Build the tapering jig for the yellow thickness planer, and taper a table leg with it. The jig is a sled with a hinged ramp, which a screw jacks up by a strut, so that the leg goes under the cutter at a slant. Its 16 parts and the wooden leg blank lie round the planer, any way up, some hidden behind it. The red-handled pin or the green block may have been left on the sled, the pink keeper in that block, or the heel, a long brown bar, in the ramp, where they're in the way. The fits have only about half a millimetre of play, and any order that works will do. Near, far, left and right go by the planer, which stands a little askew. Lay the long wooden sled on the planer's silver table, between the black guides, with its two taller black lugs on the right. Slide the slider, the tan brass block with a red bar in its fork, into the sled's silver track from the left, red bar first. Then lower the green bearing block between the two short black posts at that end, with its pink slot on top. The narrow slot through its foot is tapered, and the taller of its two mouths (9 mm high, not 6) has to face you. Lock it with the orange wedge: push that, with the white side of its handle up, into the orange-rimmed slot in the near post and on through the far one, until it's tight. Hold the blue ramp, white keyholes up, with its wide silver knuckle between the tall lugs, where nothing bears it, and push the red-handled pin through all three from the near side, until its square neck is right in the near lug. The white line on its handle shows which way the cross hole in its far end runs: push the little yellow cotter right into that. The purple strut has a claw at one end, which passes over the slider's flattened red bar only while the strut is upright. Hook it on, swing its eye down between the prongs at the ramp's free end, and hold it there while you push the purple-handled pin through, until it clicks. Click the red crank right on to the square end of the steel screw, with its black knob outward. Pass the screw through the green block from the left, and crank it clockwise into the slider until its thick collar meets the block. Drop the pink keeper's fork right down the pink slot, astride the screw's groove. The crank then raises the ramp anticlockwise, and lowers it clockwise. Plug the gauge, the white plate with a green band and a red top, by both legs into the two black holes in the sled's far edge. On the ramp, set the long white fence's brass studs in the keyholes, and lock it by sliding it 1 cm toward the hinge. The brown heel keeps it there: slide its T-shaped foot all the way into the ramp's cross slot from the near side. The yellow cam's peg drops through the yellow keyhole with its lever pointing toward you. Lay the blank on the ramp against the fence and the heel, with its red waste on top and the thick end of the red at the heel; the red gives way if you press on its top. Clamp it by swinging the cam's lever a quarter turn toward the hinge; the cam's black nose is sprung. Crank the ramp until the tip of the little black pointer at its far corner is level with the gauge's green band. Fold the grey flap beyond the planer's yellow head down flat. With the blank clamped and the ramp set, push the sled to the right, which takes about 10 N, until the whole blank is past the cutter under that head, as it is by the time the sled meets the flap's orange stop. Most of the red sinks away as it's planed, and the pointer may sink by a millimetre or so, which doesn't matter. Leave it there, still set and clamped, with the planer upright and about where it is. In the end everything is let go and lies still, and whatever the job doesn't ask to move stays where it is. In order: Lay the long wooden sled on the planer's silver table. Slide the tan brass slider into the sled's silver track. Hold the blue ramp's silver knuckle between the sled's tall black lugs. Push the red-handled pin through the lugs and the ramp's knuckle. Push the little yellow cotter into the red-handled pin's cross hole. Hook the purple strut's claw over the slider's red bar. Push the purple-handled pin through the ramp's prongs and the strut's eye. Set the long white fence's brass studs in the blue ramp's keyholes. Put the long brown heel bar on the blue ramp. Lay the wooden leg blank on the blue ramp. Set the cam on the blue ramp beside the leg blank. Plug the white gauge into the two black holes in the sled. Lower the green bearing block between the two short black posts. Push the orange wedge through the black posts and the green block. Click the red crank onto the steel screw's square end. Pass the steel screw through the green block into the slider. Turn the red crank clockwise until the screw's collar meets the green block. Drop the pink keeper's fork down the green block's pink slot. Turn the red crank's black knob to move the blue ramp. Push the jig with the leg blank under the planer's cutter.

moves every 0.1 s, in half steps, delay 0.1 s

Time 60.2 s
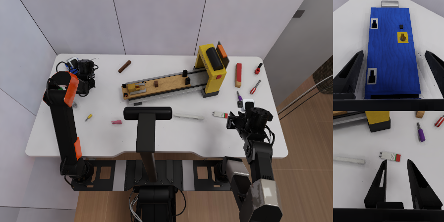C562 R576683347501560580600500498030 L389718427449550570580497560096

hold
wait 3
L493504507
L488508514
L484510516
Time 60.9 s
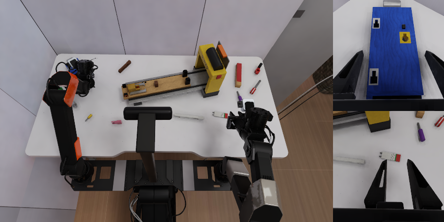C562 R576683347501560580600500498030 L388719427448550569579497561096

L489506512
L494506512500502500495
L495506513500504500495
L493508515
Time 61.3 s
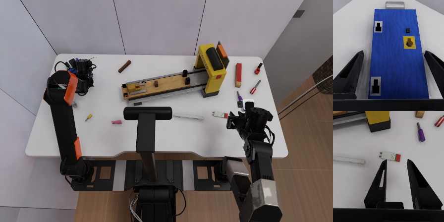C562 R576683347501560580600500498030 L386720429448551569579498561092

L492508513
L495506511
L499502508500500500470
L502500506500500500470
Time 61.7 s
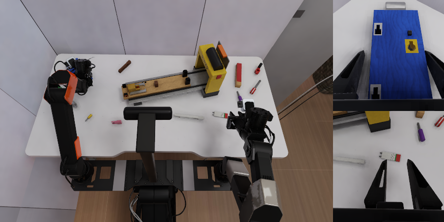C562 R576683347501560580600500498030 L385721431448551569579498561079

L502498503502500499483
L504500502502502499487
L502500503500502500487
L502498503500502500487
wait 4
R519514521494508502500 L503486500
R536530541487516506500 L504470499
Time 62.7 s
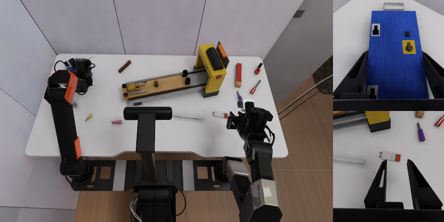C562 R577683348502559581600500497030 L385721431449551569579498561076

R545542551483520507500 L507458500
R534540538483514504500 L507458503504502499490
R534538538483514504514 L519456496506512501490
R542536546485518506514 L532458487502520503490
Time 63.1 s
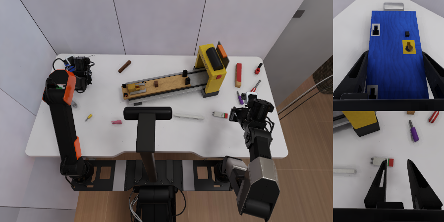C562 R584688356509566575599502486036 L386718430451553570582499558076

R548540555483520507508 L541456481502522503490
R535532539486514505500 L531460488504516502490
R534536538483512504500 L533458492506516501490
R541536545485516506500 L541462489503520500490
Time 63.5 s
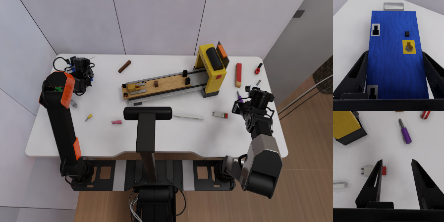C562 R591694364515572568597504475044 L392714427460554574588502547076

R548542555483520507500 L549462486503524500490
R534536538486514505500 L535466490504516502490
R534538538485512506500 L535466490504516502490
R541538545485516506500 L545466491504522502490
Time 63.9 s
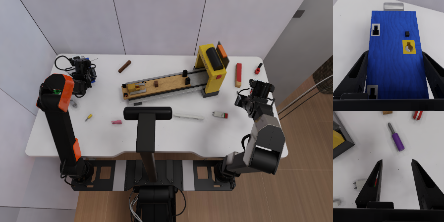C562 R598699372519578560593505465044 L399712424470555578594504534076

R549544553482520505500 L554466489503526500490
R532540536485514506500 L537468494504518499490
R532540536485512506500 L537468494504516499490
R540540540485516506500 L546470492503520500490
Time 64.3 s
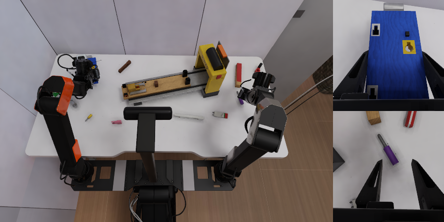C562 R605704380523583551589504454044 L407709423481556581598504520076

R548544552483520504500 L556470493503526500490
R534540535485514506500 L540472494504518499490
R532542536485512506500 L538472495504516499490
R541542542485516506500 L547472494503522500490
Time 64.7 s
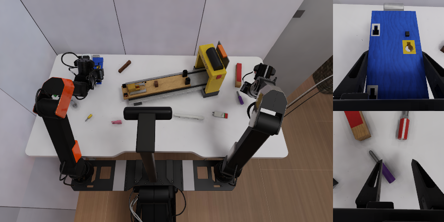C562 R612710387526587542583502444044 L416707421493557582600504506076

R548546552485518506500 L560470495503526500490
R533542533485512506500 L540470499506516501490
R515532514491506504500 L549468497506520498490
R506518501 L565466496503528498490
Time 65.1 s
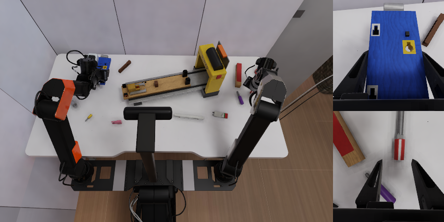C562 R618715395526591533578500438044 L425705420505558582600504491076

R504506499 L561466497504526499490
L562464498506526498490
L570466495503528498490
L564468494503526498490
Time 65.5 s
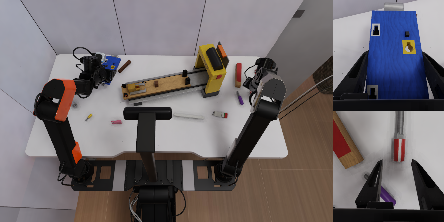C562 R619715395526591533578500437044 L437702419521558578596503472076

L566468493505526497490
L570468492505528497490
L566470493503526498490
L566472493503526498490
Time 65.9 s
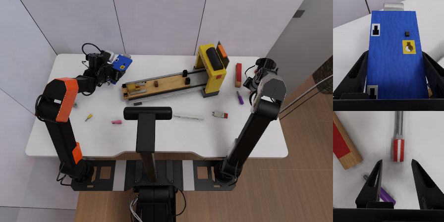C562 R619716395526591533578500437044 L450698417536558573589502455076

L571476490503530498490
L565478489503526498490
L567478488502526496490
L572478484500530497490
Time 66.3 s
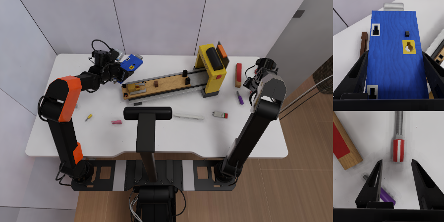C562 R619716395526591533578500437044 L462695415550557565579501439076

L564480487502526499490
L563482485502526496490
L570484481502530496490
L561486482500526497490
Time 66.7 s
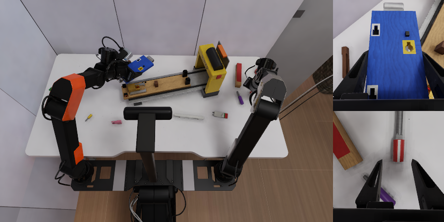C562 R619716395526591533578500437044 L475693411563557554565499424076

L564488480500526497490
L569490476502530496490
L558492479502526496490
L559496476500526497490
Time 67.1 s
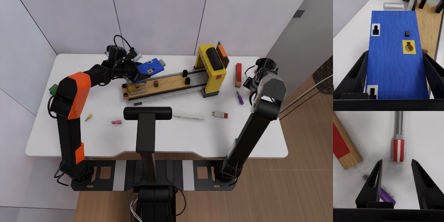C562 R619716395526591533578500437044 L486691407573555541550498413076

L559496473500530497490
L553496475499526496490
L544500479499520496490
L538502481500518497490
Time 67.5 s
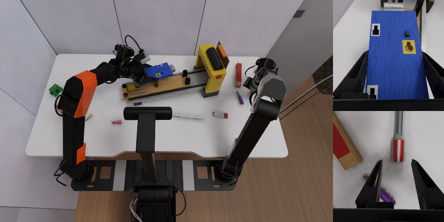C562 R619716395526591533578500437044 L495692402579554527535496406076

L536500482503518498490
L531500485502514496490
L522498490500510497490
L515502494502506499490
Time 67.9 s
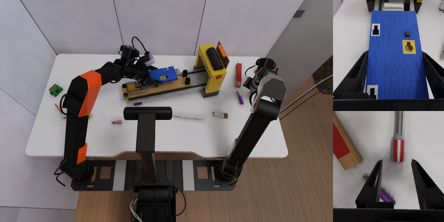C562 R619716395526591533578500437044 L500693399582553519525495403076

L512502496
L510506498503504498490
L510508498
L510508498
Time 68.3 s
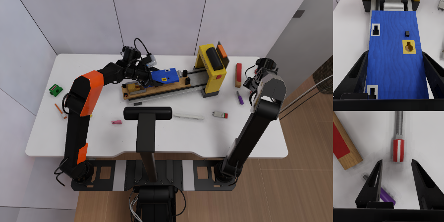C562 R619716395526591533578500437044 L502695399583553518524496403076

L509502496
L505496497
L504492499
L503490500
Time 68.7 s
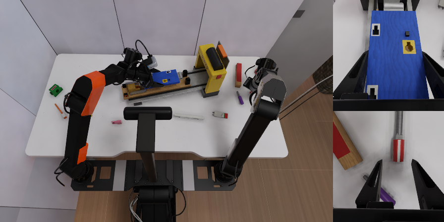C562 R619716395526591533578500437044 L502697398583553517523496403076

L503490500
L503490500
L503492500
L502492499
L502494499
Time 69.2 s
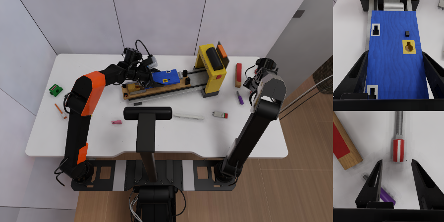C562 R619716395526591533578500437044 L503696398583553518523496403076

L500494500
hold
hold
hold
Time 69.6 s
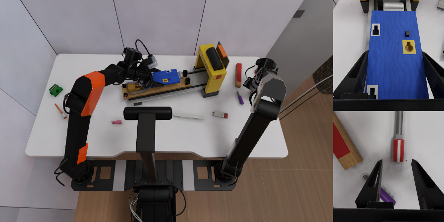C562 R619716395526591533578500437044 L503695398583552518523497403076

hold
R504510499
R507520500499500498500
R510524500
R506522498
R507518500497500500492
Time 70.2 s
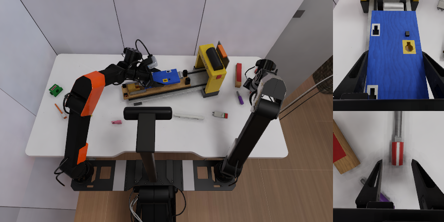C562 R620718395527591533578500437044 L503695398583552518523497403076

R504516502499500498492
R503516505
R503516505
R502514503
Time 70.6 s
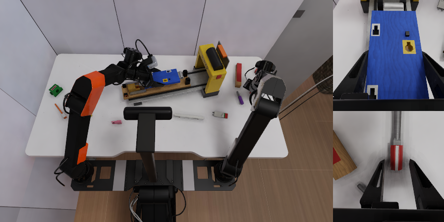C562 R621721396528590533578499437037 L503695398583552518523497403076

R501510502498500501464
R500506500498500501464
R500502500500500500479
R500504497500500500484
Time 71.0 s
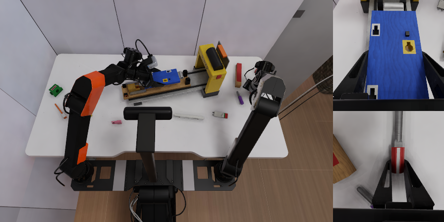C562 R621722396527591533578499437018 L503695398583552518523497403076

R500502497500500500484
R500502497498500501484
hold
hold
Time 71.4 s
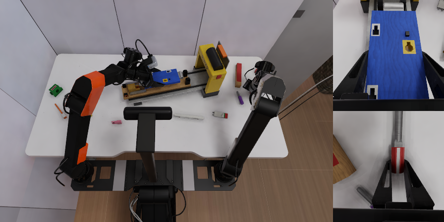C562 R621722396527591532578499437018 L503695398583552518523497403076

hold
hold
R500478500
R500452500502500499490
R501426487
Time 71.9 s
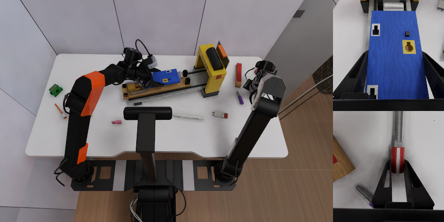C562 R621720394526592529577498437018 L503695398583552518523497403076

R501406477506498498490
R500390461508498497490
R498382452509498496490
R478416447513488501490
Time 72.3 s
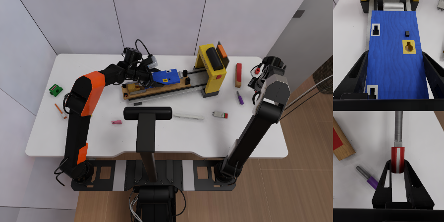C562 R621705386525592529578498438018 L503695398583552518523497403076

R459452448515478507490
R458476454510480508490
R453482464512482504490
R443484471515478504490
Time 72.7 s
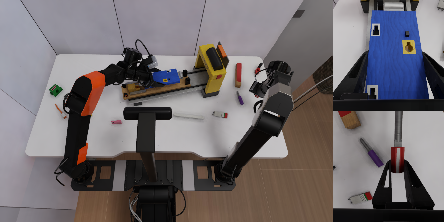C562 R614701378516592537586506449018 L503695398583552518523497403076

R436486467513476505490
R432486472514478502490
R428488474514478502490
R426490474512476504490
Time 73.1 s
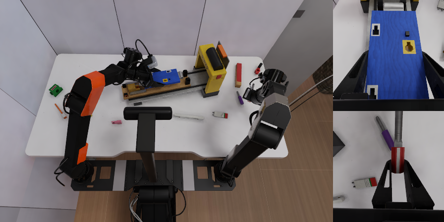C562 R601702372505590543592513463018 L503695398583552518523497403076

R455488485510486500490
R455490488509486499490
R441494485510482500490
R425498477509478503490
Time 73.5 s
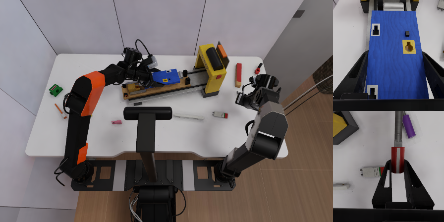C562 R590702368498589546595515474018 L503695398583552518523497403076

R454494486508486501490
R452492487507486500490
R440496483507482500490
R425498477508478501490
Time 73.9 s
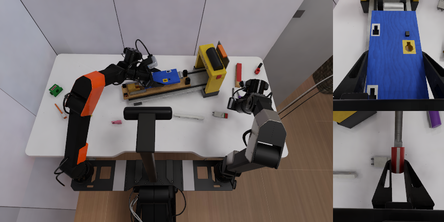C562 R579703364491588547597517485018 L503695398583552518523497403076

R427496475507478500490
R426494478507476500490
R425494479507476500490
R453494489506486501490
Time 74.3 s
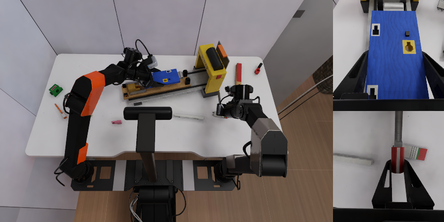C562 R565705359485587546598518499018 L503695398583552518523497403076

R451488495506484498490
R437486497505482494490
R418484498505474494490
R424482517504476492490
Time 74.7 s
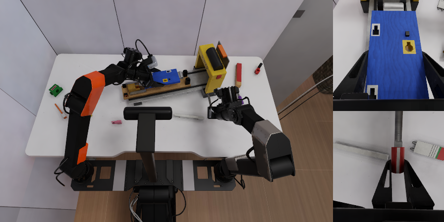C562 R554703357483587546598514511018 L503695398583552518523497403076

R431482534502482489490
R439484538502486489490
R455492526501488492490
R471496528500492493490
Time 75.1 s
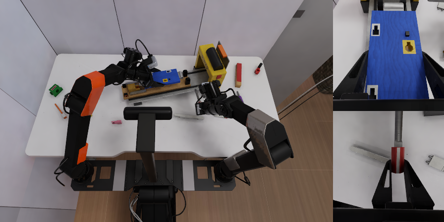C562 R544701363484588545598506521018 L503695398583552518523497403076

R481496533501494492490
R481494535501496492490
R484498526501496494490
R487498519
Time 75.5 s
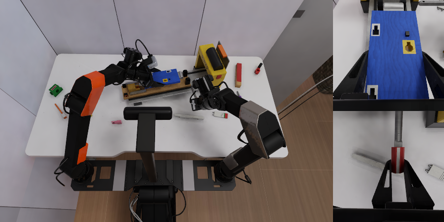C562 R541701368488589544597501524018 L503695398583552518523497403076

R490496517
R492492520502500499490
R492494520
R494496519
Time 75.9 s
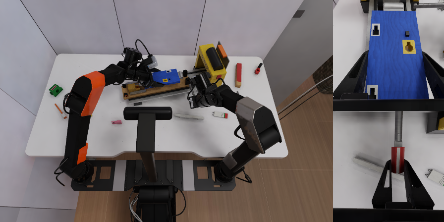C562 R540701371489589544597500524018 L503695398583552518523497403076

R494496519
R495494513
R495494506
R497494502
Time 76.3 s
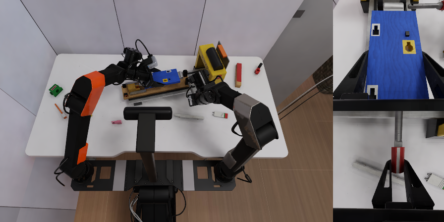C562 R540701373490590543597500524018 L503695398583552518523497403076

R497492502
R497492502
R497494502
R497494502
R497494502
R498496501
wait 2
